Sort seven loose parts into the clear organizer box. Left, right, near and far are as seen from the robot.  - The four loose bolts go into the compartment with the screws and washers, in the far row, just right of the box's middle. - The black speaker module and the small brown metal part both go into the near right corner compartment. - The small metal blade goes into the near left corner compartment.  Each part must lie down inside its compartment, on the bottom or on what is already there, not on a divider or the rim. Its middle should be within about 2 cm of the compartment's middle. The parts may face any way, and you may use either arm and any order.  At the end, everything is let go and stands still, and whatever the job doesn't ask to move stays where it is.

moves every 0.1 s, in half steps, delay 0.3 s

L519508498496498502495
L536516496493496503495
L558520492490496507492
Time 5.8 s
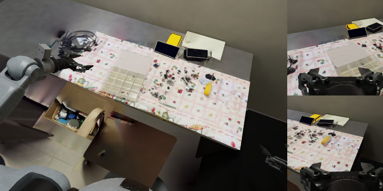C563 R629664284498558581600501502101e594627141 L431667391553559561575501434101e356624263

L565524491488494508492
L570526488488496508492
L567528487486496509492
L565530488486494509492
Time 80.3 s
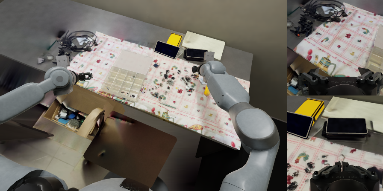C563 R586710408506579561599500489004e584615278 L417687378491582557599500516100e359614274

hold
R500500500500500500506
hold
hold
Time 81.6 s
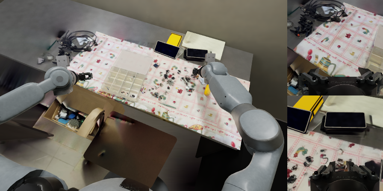C563 R587712403506581558599500490030e586613277 L417687378491582557599500516100e359614274

R503496496
hold
hold
hold
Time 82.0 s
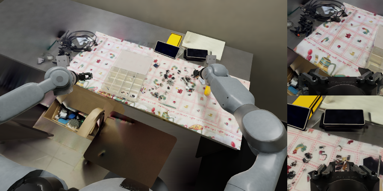C563 R588712401506582557599500490030e587612276 L417687378491582557599500516100e359614274

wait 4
R499506507498512492500
R495512513497524486500
R479518521497526484500
R486522518497526484500
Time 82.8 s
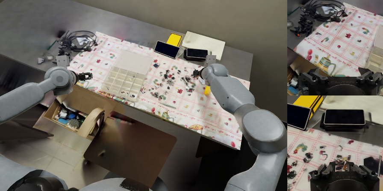C563 R590712401511582556599497485030e585613278 L417687378491582557599500516100e359614274

R494514512498516492500
R500512509500510496500
R511512508499510494500
R497516508498508496500
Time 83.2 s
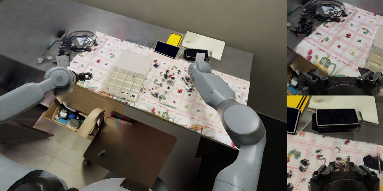C563 R586715405527581552595488470030e576617283 L417687378491582557599500516101e359614274

R500512504
R506512504
R505514506
R500514504
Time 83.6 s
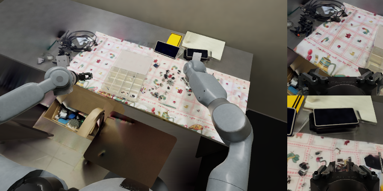C563 R587717406532580550592485465030e571621285 L417687378491582557599500516101e359614274

R501508502
R502504499
R499504498
R499506498
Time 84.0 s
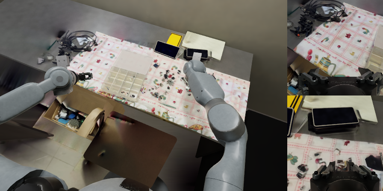C563 R588718407532580550592485464030e569623286 L417687378491582557599500516101e359614274

R499506498
R499506498
R497504499
R496504497
R496504497
R499504498
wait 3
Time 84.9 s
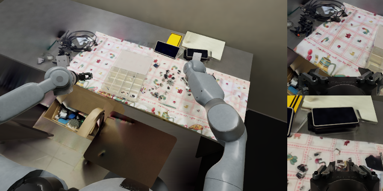C563 R588719407532581550592485465030e569623286 L417687378491582557599500516101e359614274

hold
R499504498
R497504499
hold
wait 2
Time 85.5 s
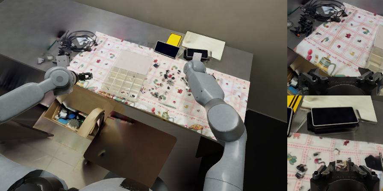C563 R588719407532581550592485464030e569623286 L417687378491582557599500516101e359614274

hold
R499502498
R498502496
R496502497500500500495
R500500500500500500495
R500500500500500500494
R500500500500500500494
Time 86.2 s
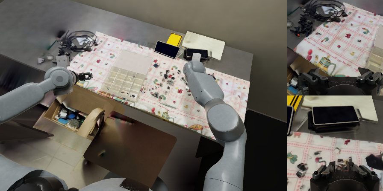C563 R588719407533581550592485465029e569623286 L417687378491582557599500516101e359614274

R500500500500500500494
R500500500500500500494
R500500500500500500494
R500500500500500500494
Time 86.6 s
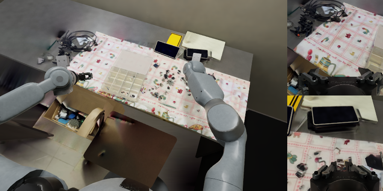C563 R588719407533581550592484465021e569623286 L417687378491582557599500516101e359614274

R499500498500500500494
R497500499500500500495
R498500501500500500507
hold
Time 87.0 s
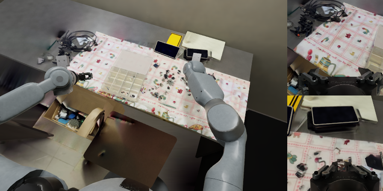C563 R588719407533580550592484465018e569623286 L417687378491582557599500516101e359614274

hold
hold
hold
R500496500
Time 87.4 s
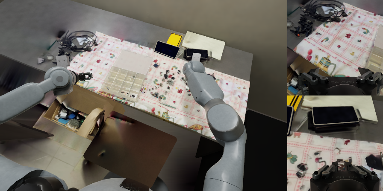C563 R588719407533581549592484465018e569623286 L417687378491582557599500516101e359614274

R500492500
R501486502
R503478501
R504474503
R502474504
R501484502
R503490501
R503496501
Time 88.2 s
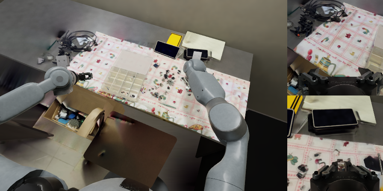C563 R588716407533581549592484465018e570621286 L417687378491582557599500516101e359614274

R501496502
R501496502
R501496502
R501496502
R500496500
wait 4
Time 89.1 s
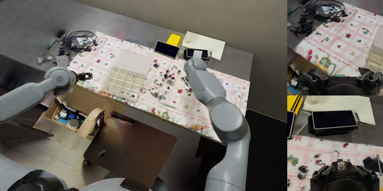C563 R588715407533581549592484465018e571619285 L417687378491582557599500516101e359614274

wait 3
R488484497500492500500
R476470492498486501500
R465454488498478501500
R456450483496474502500
R451456477496472502500
R444462476496472502500
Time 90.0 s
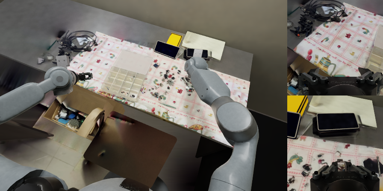C563 R584709406528581552595485473018e575613283 L417687378491582557599500516101e359614274

R439482470496472502500
R434492470496472502500
R433502468496472502500
R433502468496474502500
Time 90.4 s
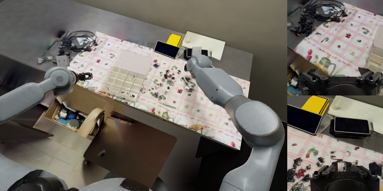C563 R573700402516582555599486492018e581603279 L417687378491582557599500516101e359614274

R435504467496474502500
R434504470496472502500
R437504471496474502500
R437502471496474502500
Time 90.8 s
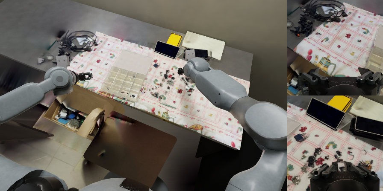C563 R559700396504583555599488512018e584598277 L417687378491582557599500516101e359614274

R437502471498474501500e491474500
R439502470498474501500e487474502
R436504469496472500500
R434504470496472502500
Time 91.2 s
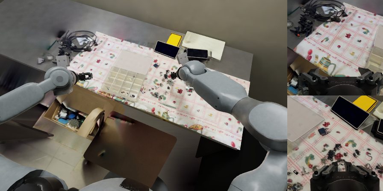C563 R546700390492584553595490530018e584595276 L417687378491582557599500516101e359614274

R434502470498474501500
R436504469496474502500
R433504468496472502500
R437502471497474499500
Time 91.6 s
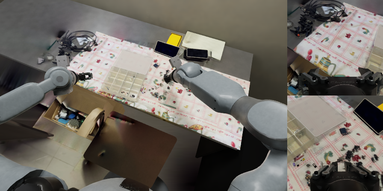C563 R533700384481585549587492548018e582591277 L417687378491582557599500516101e359614274

R434502470496474500500
R432502471496472502500
R438504472498474501500
R440504472498474501500
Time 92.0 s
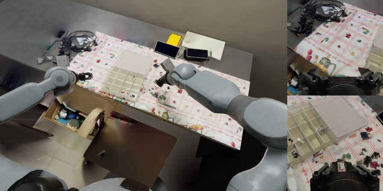C563 R519700377471586542576494564018e579590278 L417687378491582557599500516101e359614274

R436502469496474502500e489512510
R438502472496474502500e490516512
R435504471497474504500
R435504471498474501500
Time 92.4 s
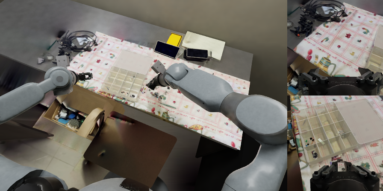C563 R506700372462586534562496578018e575589280 L417687378491582557599500516101e359614274

R438512472496474502500
R445518478496476502500e485534516
R471518490498486501500e500538509
R484526494499494503500
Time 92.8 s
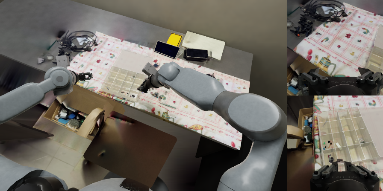C563 R492701365455586524546499589018e572592282 L417687378491582557599500516101e359614274

R495532498500496500500
R493536495497496499500
R496526495e504536505
R500522500e513538500
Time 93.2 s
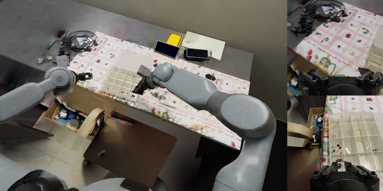C563 R488705364453586521539499592018e570598284 L417687378491582557599500516101e359614274

R500520500
R501520497
R502520499
R503520501
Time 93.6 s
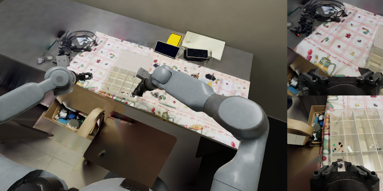C563 R487709363452586519538500593018e571603285 L417687378491582557599500516101e359614274

R503520501e506530499
R502516499e510528497
R499508498
R502504499
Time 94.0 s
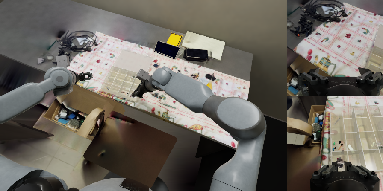C563 R487712364453586520537499593018e571605285 L417687378491582557599500516101e359614274

R502504499
R502504499
R502504499
R502504499
